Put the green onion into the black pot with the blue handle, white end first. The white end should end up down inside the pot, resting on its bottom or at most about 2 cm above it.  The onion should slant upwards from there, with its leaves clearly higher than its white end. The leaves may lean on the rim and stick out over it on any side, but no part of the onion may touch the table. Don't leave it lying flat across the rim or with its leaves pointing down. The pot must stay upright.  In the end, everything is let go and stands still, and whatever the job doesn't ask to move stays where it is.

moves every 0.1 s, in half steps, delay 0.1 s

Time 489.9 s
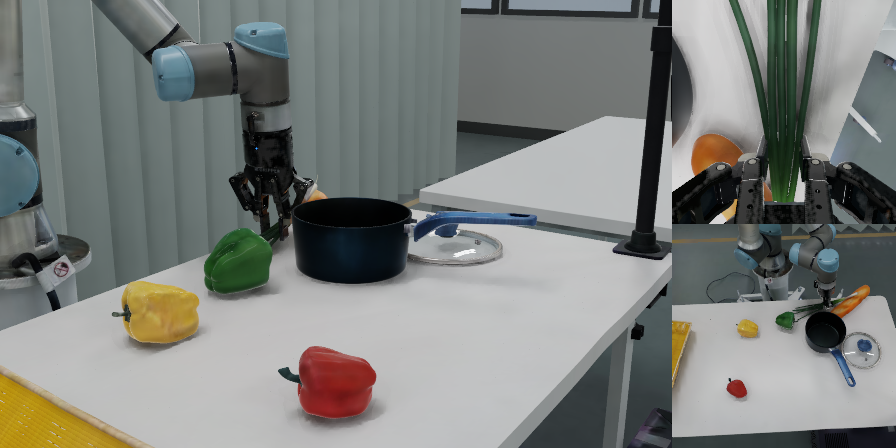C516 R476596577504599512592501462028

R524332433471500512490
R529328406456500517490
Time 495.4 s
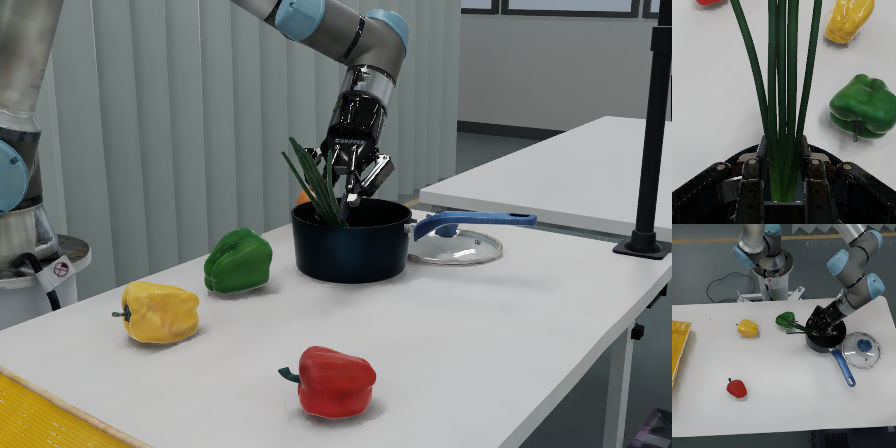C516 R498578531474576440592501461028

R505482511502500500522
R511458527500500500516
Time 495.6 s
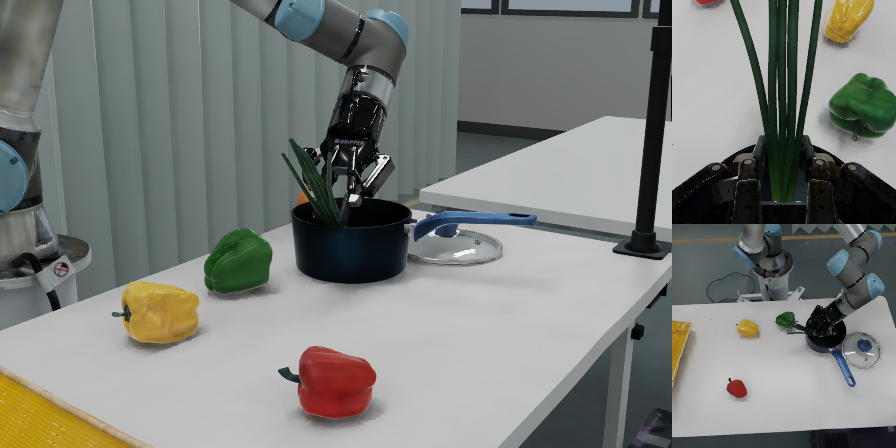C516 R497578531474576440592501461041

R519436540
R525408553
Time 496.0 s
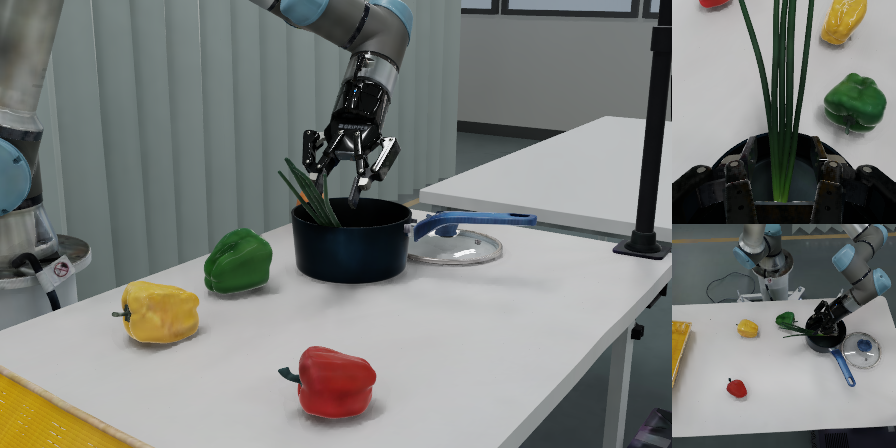C516 R499572535474576440592501461050

R523380554
R517400540
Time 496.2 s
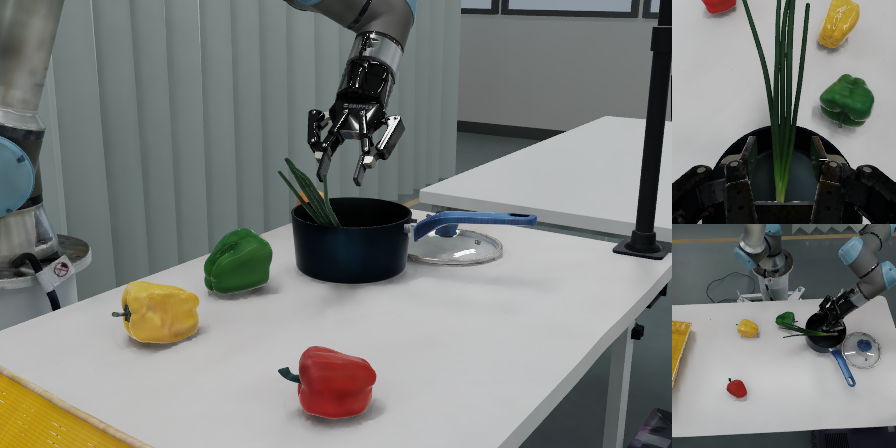C516 R501565539474576440592501461050

R514420529
R508446517
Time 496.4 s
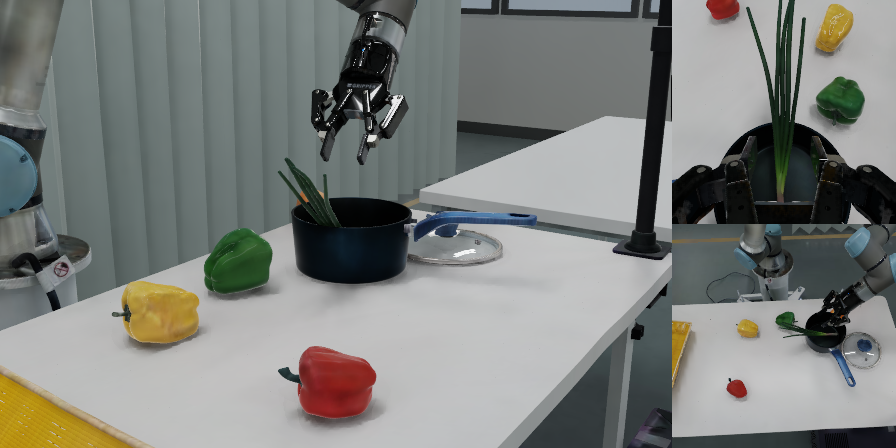C516 R502559542474576440592501461050

R505466509
R503480506
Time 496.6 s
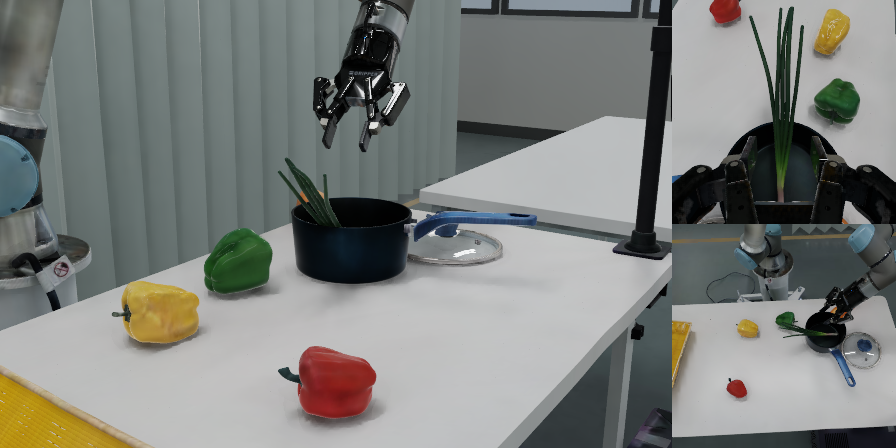C516 R502555543474576440592501461050

R502486504
R502490502
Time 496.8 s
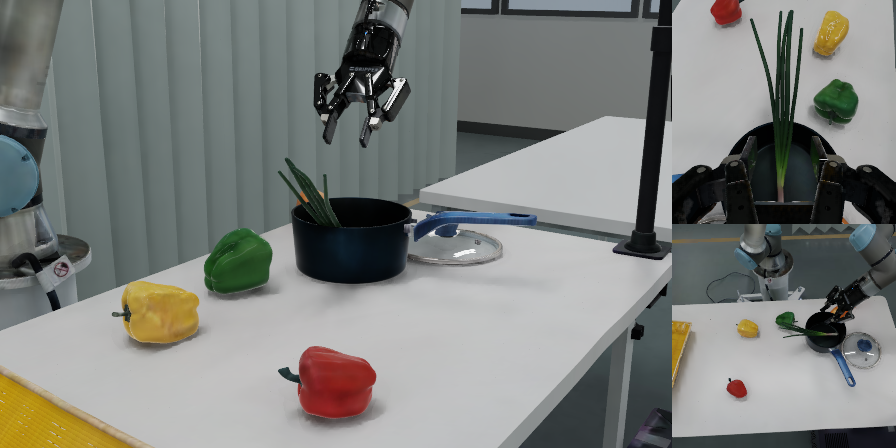C516 R503554543474576440592501461050

R502494500
R502496500
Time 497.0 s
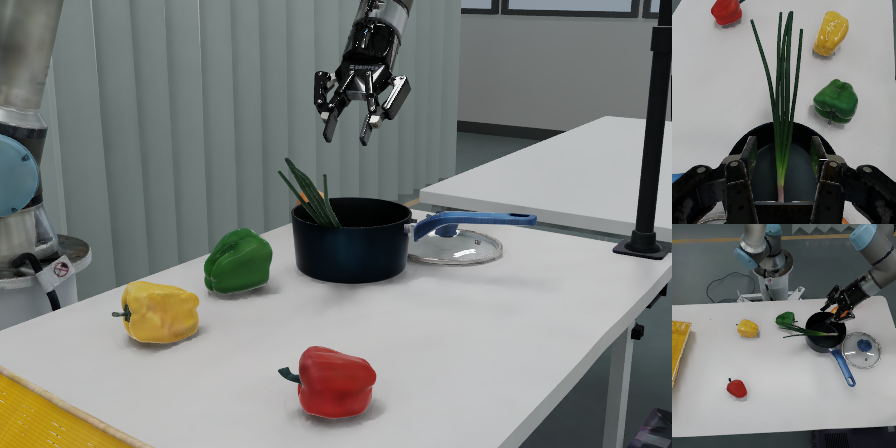C516 R503553543474576440592501461050

hold
hold
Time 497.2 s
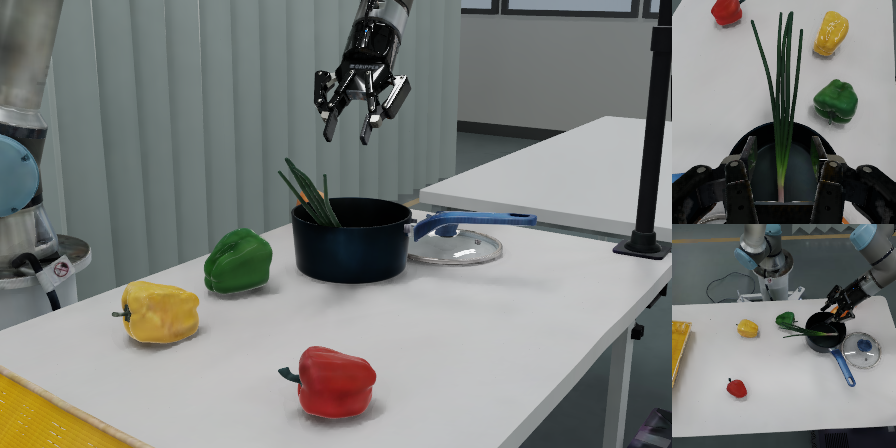C516 R503553543474576440592501461050

hold
hold
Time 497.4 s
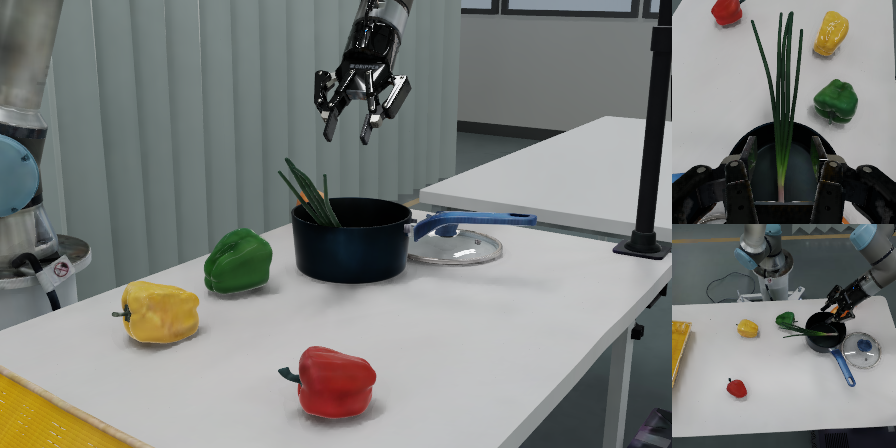C516 R503553543474576440592501461050

hold
hold
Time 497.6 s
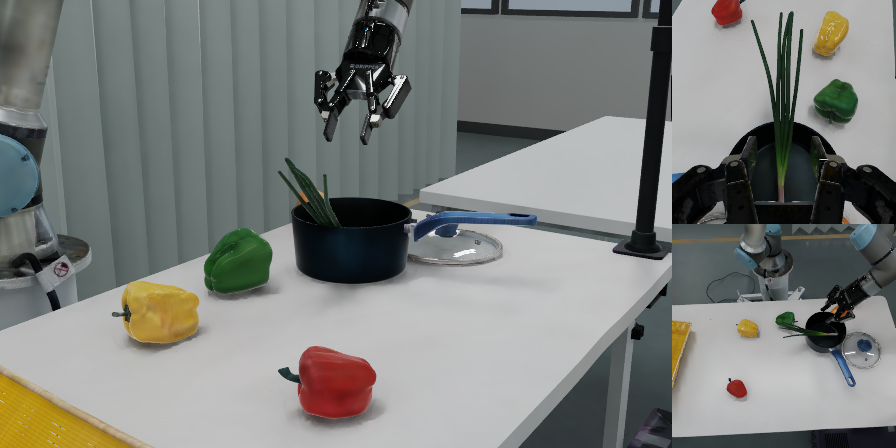C516 R503553543474576440592501461050

hold
hold
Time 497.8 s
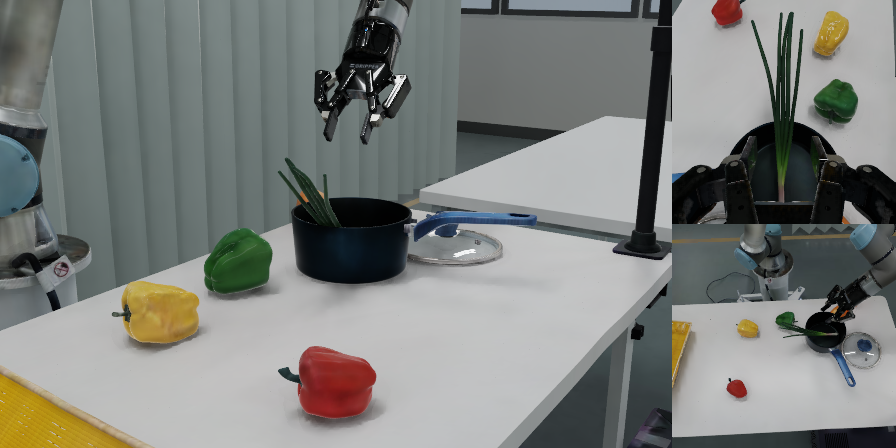C516 R503553543474576440592501461050

hold
hold
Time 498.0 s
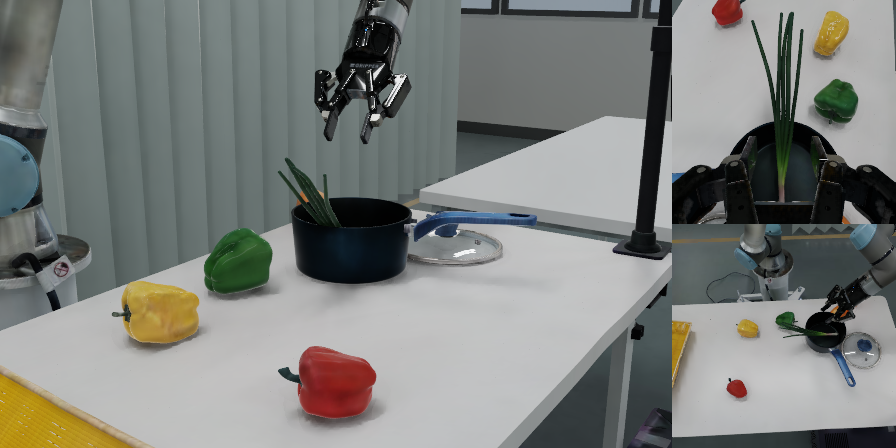C516 R503553543474576440592501461050

hold
hold
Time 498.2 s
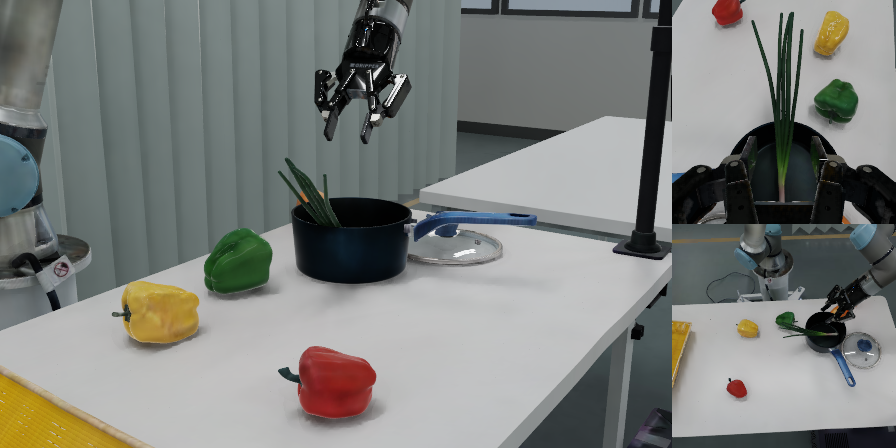C516 R503553543474576440592501461050

done
